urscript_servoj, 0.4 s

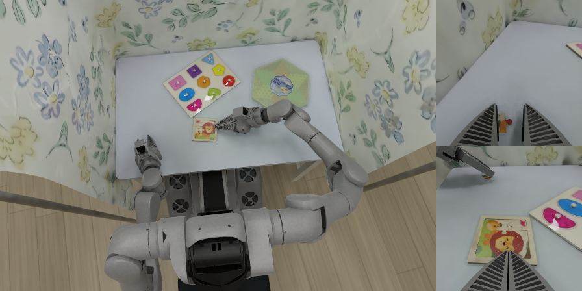R joints -64 -56 -41 -99 25 -14 53, 461 -45 20, 11 78 -61, 99 -13 1, 0. L joints 121 4 2 -146 -27 53 38, 428 283 31, 74 25 -63, 32 -95 0, 37. Camera -11 -11 1272, 29 -2 -96, -10 -99 -1
servoj([-1.1219, -0.9739, -0.7140, -1.7347, 0.4396, -0.2422, 0.9216]) # right
rq_move(255) # right
servoj([2.1043, 0.0734, 0.0394, -2.5407, -0.4632, 0.9198, 0.6711]) # left
rq_move(176) # left

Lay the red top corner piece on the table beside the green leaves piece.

servoj([-1.1227, -0.9741, -0.7174, -1.7358, 0.4380, -0.2513, 0.9205]) # right
servoj([2.0371, 0.1282, 0.2066, -2.5277, -0.4219, 0.9610, 0.6771]) # left
rq_move(175) # left
